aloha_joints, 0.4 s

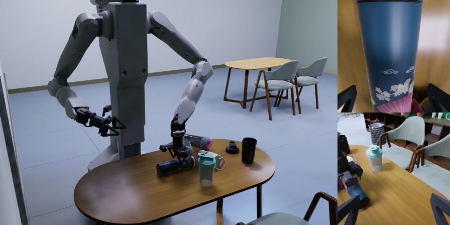R joints 22 -26 -2 107 -15 -5 42, 461 -215 313, 65 71 -26, 74 -67 -1, 86. L joints 42 33 -88 -77 -5 42 45, 468 112 67, 1 0 -100, -100 5 -1, 88. Torso joints -197. Base. Head 0 64. Camera 1843 -678 932, -83 44 -34, 47 88 0
[0.727, 0.582, -1.543, -1.347, -0.096, 0.735, 0.794, 0.98, 0.385, -0.454, -0.040, 1.861, -0.257, -0.094, 0.740, 0.96, -0.197, 0.000, 0.000, 0.000, 0.000, 1.126]

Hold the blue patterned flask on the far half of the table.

[0.695, 0.532, -1.550, -1.239, -0.093, 0.679, 0.759, 1.00, 0.385, -0.454, -0.040, 1.861, -0.256, -0.094, 0.740, 0.98, -0.197, 0.000, 0.000, 0.000, 0.000, 1.126]
